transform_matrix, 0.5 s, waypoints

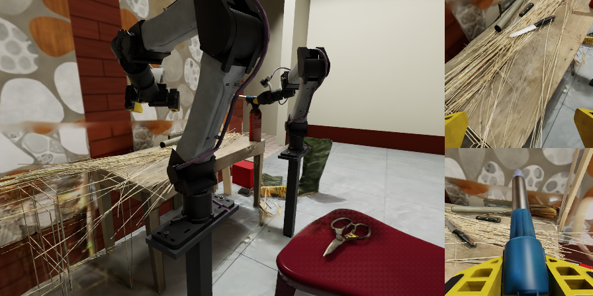R 261 -450 215, 93 22 -28, 23 -97 1, 30. L 275 192 222, 45 -66 -61, -82 -57 1, 94. Camera -296 668 288, 55 -80 -25, -82 -57 0
right matrix: 0.274 0.231 0.933 0.261 0.070 -0.973 0.220 -0.450 0.959 0.005 -0.283 0.215; gripper: 0.030
left matrix: 0.352 -0.821 0.449 0.275 -0.495 -0.571 -0.655 0.192 0.794 0.008 -0.607 0.222; gripper: 0.094

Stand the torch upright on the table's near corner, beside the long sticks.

right matrix: 0.246 0.263 0.933 0.260 0.059 -0.965 0.257 -0.446 0.968 -0.008 -0.253 0.209; gripper: 0.077
left matrix: 0.352 -0.821 0.449 0.275 -0.495 -0.570 -0.655 0.191 0.794 0.008 -0.607 0.222
